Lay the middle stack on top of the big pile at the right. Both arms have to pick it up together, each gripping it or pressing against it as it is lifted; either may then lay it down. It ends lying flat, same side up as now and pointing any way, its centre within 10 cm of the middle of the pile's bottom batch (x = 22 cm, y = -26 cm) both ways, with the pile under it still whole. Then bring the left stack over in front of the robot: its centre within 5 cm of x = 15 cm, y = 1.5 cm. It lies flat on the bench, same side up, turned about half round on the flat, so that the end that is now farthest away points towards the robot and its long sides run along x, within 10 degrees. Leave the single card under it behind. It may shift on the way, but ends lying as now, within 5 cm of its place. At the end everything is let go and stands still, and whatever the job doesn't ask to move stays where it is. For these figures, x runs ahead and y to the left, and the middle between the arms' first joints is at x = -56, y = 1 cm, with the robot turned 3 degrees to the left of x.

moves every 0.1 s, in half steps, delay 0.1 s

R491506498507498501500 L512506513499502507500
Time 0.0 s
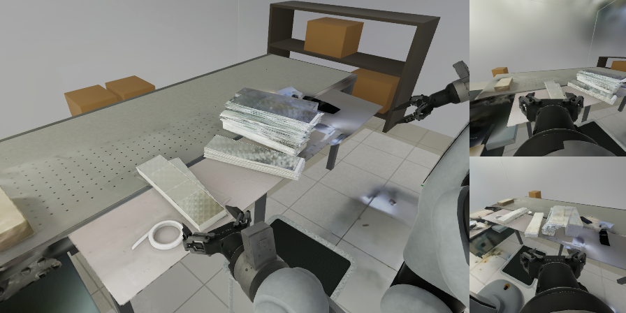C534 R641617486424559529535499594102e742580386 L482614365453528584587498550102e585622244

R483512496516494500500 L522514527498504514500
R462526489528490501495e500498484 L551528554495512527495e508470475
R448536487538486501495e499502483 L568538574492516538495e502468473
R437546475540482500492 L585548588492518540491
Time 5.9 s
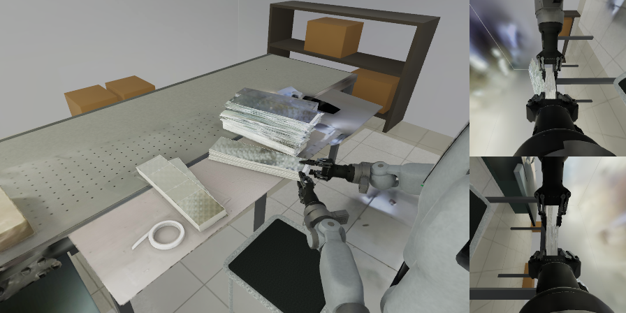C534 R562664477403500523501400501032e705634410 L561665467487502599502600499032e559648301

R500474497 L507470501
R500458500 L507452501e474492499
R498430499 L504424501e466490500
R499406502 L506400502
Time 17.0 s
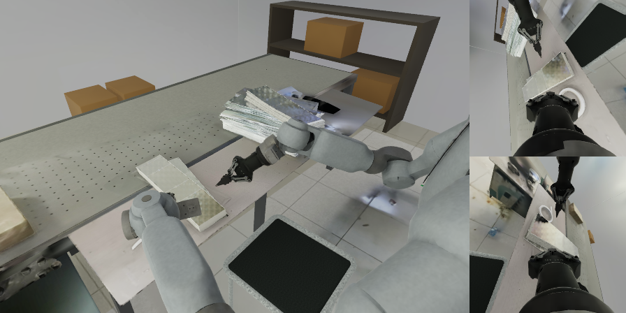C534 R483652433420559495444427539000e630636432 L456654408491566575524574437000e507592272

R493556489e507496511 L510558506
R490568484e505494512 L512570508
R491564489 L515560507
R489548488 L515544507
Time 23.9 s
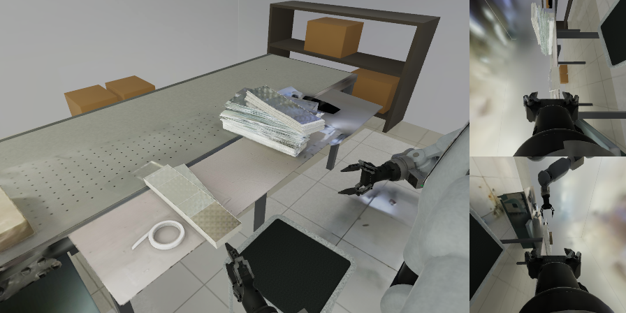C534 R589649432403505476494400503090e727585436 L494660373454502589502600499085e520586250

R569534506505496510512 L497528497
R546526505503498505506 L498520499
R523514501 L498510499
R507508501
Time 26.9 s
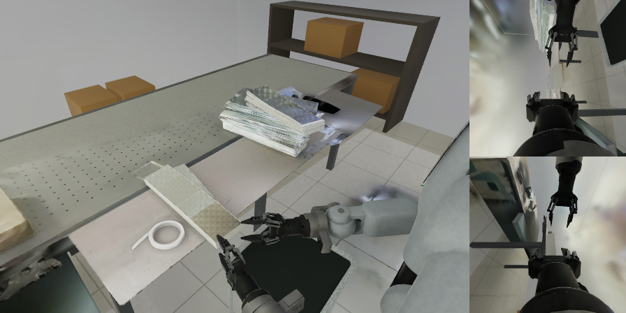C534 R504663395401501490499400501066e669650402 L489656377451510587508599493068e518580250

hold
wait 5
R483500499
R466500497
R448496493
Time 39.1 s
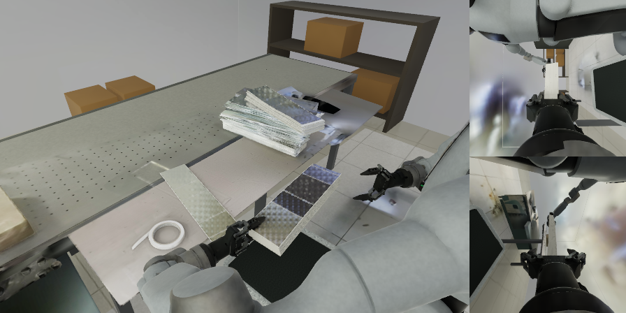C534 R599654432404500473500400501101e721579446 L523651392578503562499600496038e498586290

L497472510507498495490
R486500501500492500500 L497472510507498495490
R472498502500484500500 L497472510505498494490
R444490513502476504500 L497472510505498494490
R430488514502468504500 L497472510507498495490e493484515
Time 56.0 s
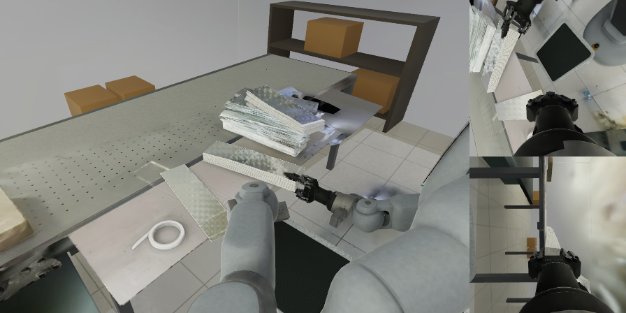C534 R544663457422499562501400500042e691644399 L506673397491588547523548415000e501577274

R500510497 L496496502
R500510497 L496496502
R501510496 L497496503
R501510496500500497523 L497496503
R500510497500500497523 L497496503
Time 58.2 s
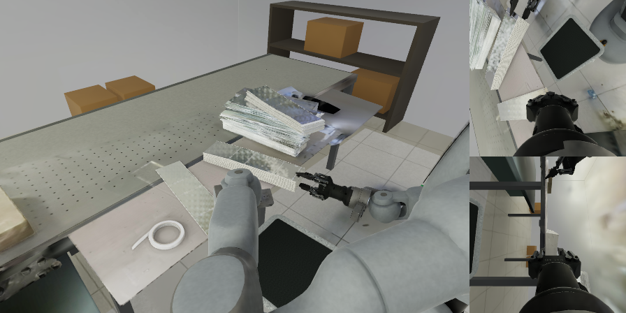C534 R555663458414500550501400500041e705636402 L498673408490588547523548416000e498579284

R500504500498500499460
R500504500500500500460
hold
R503504500
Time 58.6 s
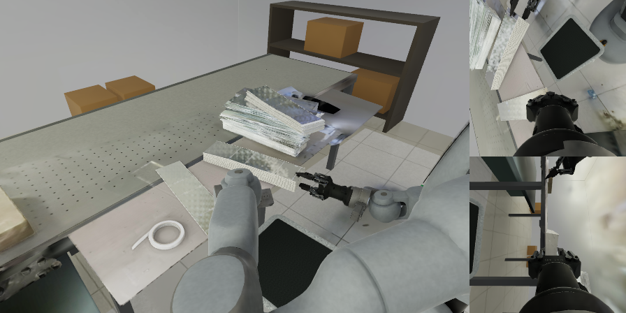C534 R555663458414500550501400501041e705636402 L498673408490588547523548416000e498579283

R503504500
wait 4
R490502494498496499490 L503496487
R478502486498492499490 L506492474
R460502473500482500490 L513484454
R446504462500478500490 L521478442
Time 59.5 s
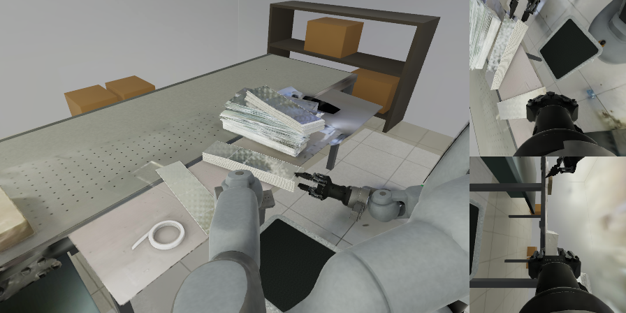C534 R552663456411500546501400501041e703636404 L499671403490588547524548416000e500577278

R442504461501476498490 L519470435
R440504459498476499490 L513466435
R444504460498476499490 L500458429
R444504460500478497490 L491450427
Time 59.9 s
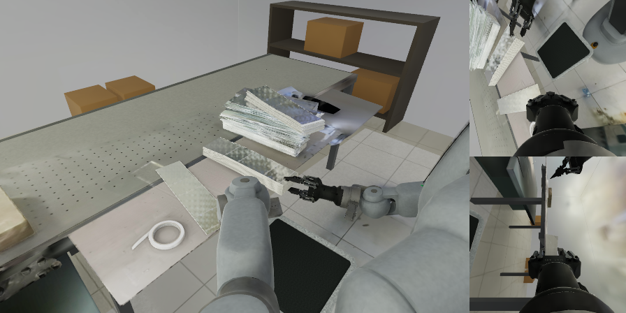C534 R541663449405500532501400501041e698638410 L500664389491588547523548415000e506572265

R446504462500478497490 L487448429
R446504462500478500490 L488452434
R454504468500484500490 L492464451
R461504472498488499490 L493474465
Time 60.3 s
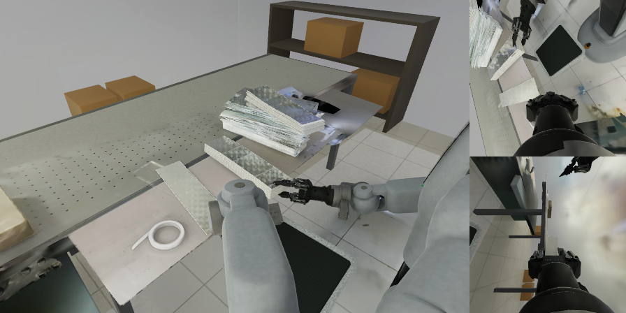C534 R532663443402499519501400500041e693640414 L497655376490588547524548416000e514566252

R471504475498492499490 L500484479
R478504479498494499490 L497490485
R487504484500496500524 L501496493
R492504488501496498524
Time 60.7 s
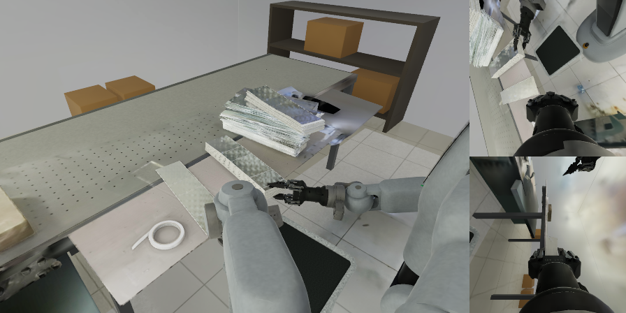C534 R528663441401499516501400501042e689641415 L496653373490588547523548416000e518565249

R495504490500498497521
R497496497500500500507
R496492499
R496494499
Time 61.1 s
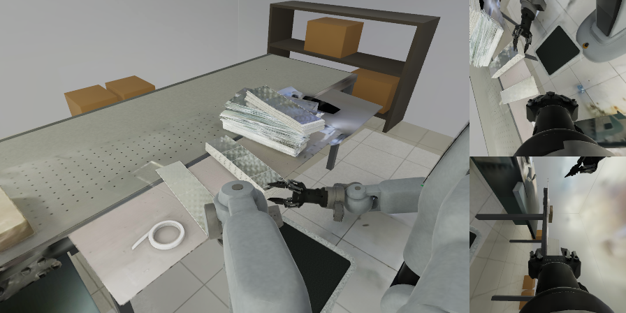C534 R528664440401501515499400501064e689641415 L497653373490588547523548416000e518565248

R497494497
R497496497
R507496498
R517496496
R542496494
R559494493
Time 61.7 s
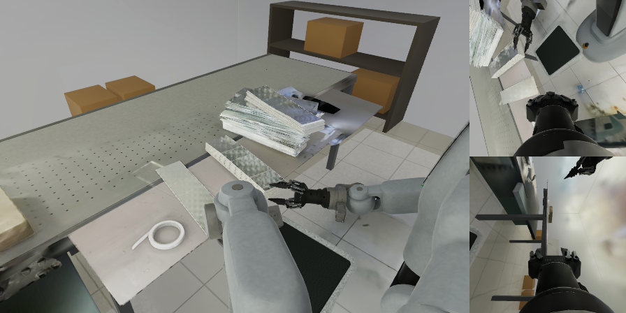C534 R532664439401500515500400501064e693639415 L497653373490588547523548416000e518565248

R570492494
R575486498
R582476509
R584466516
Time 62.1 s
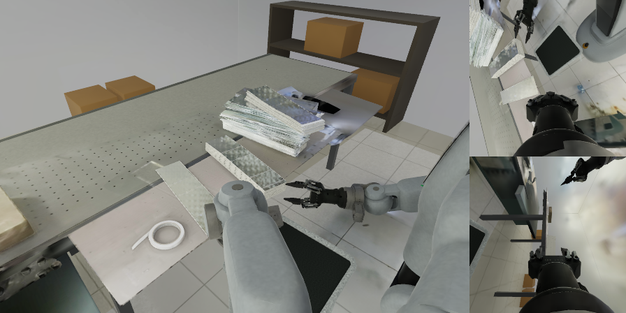C534 R547662439401501515500400501064e706631415 L497653373490588547523548416000e518565248

R582458520
R580458521
R558468515e547446506
R539476510e531464500
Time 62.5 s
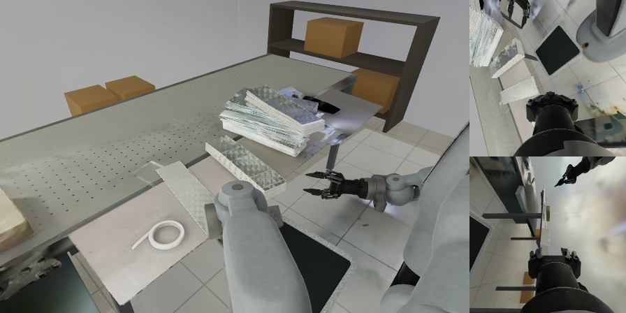C534 R562655444401501515499400500064e718619418 L497653373490588547523548416000e518565248

R517486504
R504492501
R497496497
R498496499
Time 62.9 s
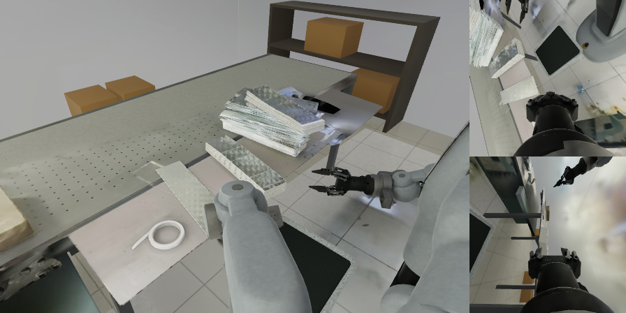C534 R565654444401501515500400501064e721616418 L497653373490588547523548416000e518565248

R498496499
R498496499
R498496499
R498496499
R498496499
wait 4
R485496514495504493490
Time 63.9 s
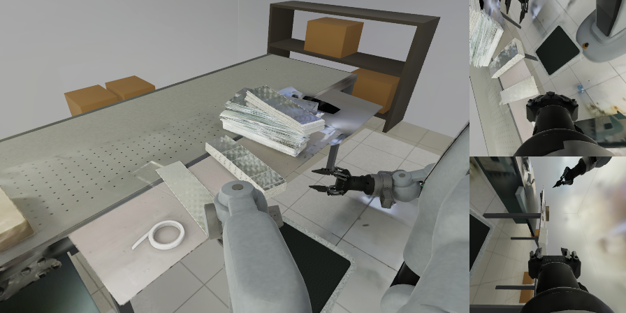C534 R565653444401500515500400501064e720617418 L497653373490588547523548416000e518565248

R471492528490510487490
R444474550484518476470
R424468564476524466475
R411448571476526466462
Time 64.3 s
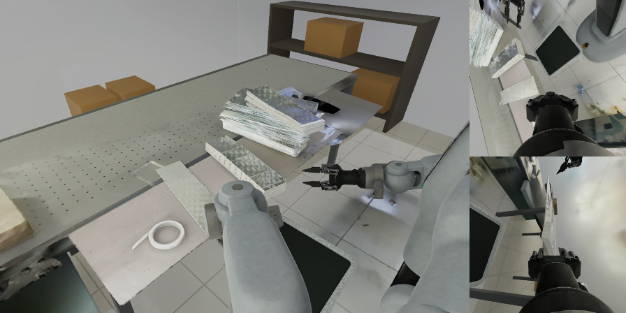C534 R556655454406524526479403515035e712622422 L497653373490588547523548416000e518565248

R408448574476528466474
R408460577476528466475
R410474581475526465487
R415490590476528464500e293528567
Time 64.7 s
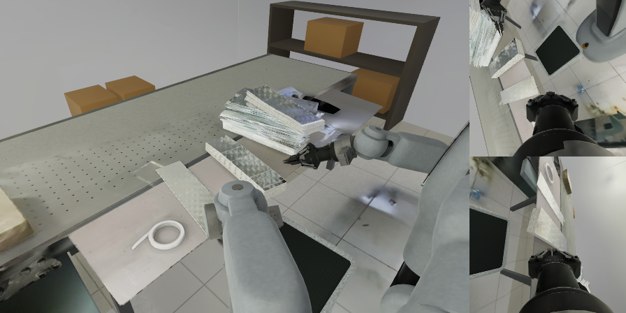C534 R540652470425556535458418539000e683632434 L497653373490588547523548416000e518565248

R419500594476528464500e290504558
R421514583475526465500
R429518586477526465500
R444534565485518477500
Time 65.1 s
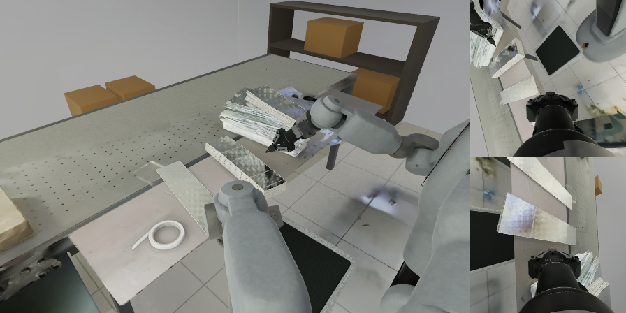C534 R526654487450579536448439561000e650632444 L497653373490588547523548416000e518565248

R455546546493508489500e427492490
R472562523495502493500e458510475
R470556511
R473540501
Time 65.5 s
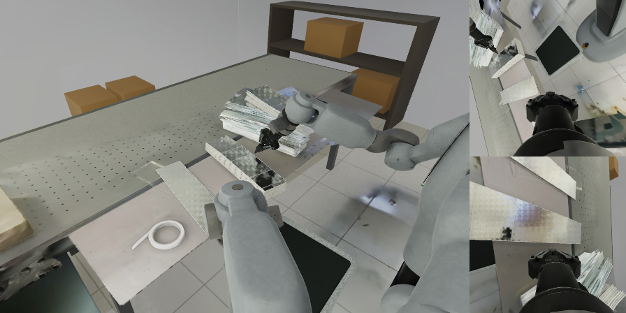C534 R519663495455582536448443564000e635629445 L497653373490588547523548416000e518565248

R471526488
R469510484
R468502486
R465500483
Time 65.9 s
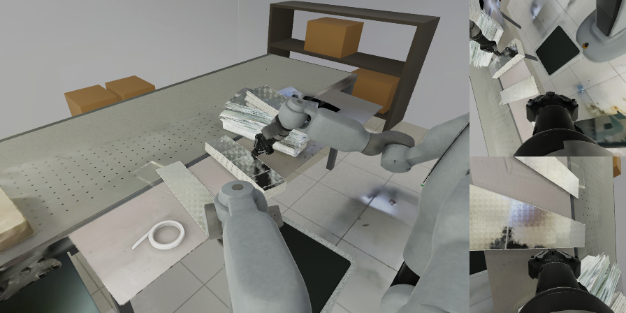C534 R515667494456582536448444565000e631629443 L497653373490588547523548416000e518565248

R460498479
R460498479
R460498479
R463500479
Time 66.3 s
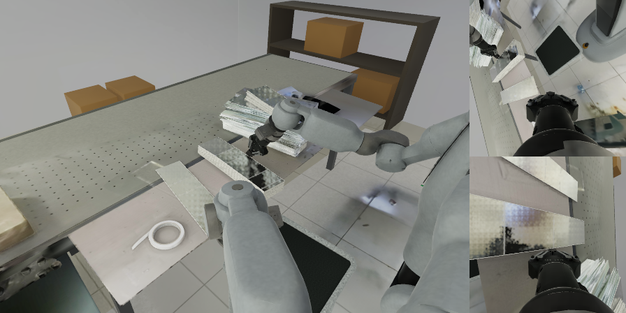C534 R509667492456582536448444565000e626628442 L497653373490588547523548416000e518565248

R463500479
R469498481
R475498484
R485498487
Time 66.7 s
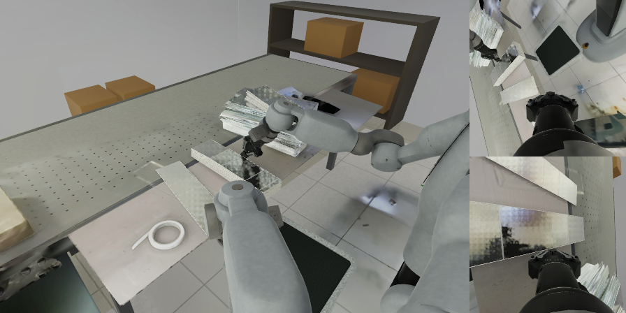C534 R504667491456582536448444565000e622627441 L497653373490588547523548416000e518565248

R489498488
R491498489
R491498489
R491498489
R491498489
R491498489
R492498491
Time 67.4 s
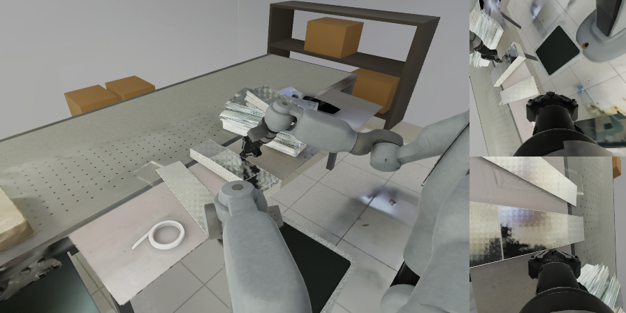C534 R503667490456582535448444565000e621626440 L497653373490588547523548416000e518565248

R495498493
R498498496
hold
hold
